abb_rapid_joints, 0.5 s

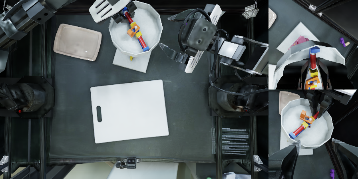R joints -21 -25 28 -24 31 3, 183 -102 320, 48 70 -52, 87 -32 37, 60. L joints 31 22 -34 0 81 -90, 264 6 252, 14 -28 -95, 47 -83 31, 11. Camera 15 -8 701, 3 -1 -100, 0 -100 1
T_ROB_R: MoveAbsJ [-21.2,-25.5,27.5,-23.6,31.4,3.1], vmax, fine, tool0;
T_ROB_R: g_MoveTo 60.2;
T_ROB_L: MoveAbsJ [31.2,22.3,-33.7,-0.5,81.4,-89.8], vmax, fine, tool0;
T_ROB_L: g_MoveTo 11.1;

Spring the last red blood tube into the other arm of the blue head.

T_ROB_R: g_MoveTo 60.5;
T_ROB_L: MoveAbsJ [32.0,21.9,-33.1,-2.0,80.9,-88.2], vmax, fine, tool0;
T_ROB_L: g_MoveTo 0.0;
